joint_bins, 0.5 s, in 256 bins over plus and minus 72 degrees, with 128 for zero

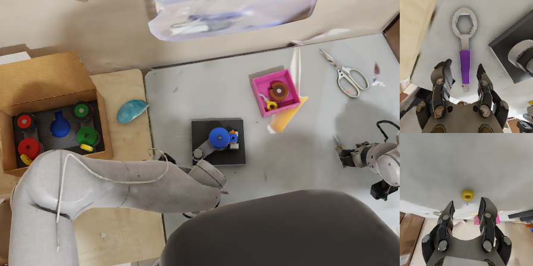R joints -72 -14 37 -97 160 -8 -31, 316 -407 21, 30 9 -95, -27 96 0, 56. L joints 6 -85 40 -89 -128 30 46, 284 37 21, 9 6 -99, 66 -76 1, 52. Camera 183 36 1088, 23 -4 -97, -16 -99 0

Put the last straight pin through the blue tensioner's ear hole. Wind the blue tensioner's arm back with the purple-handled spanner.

128 124 127 133 126 129 129 34 131 126 129 132 130 128 126 26
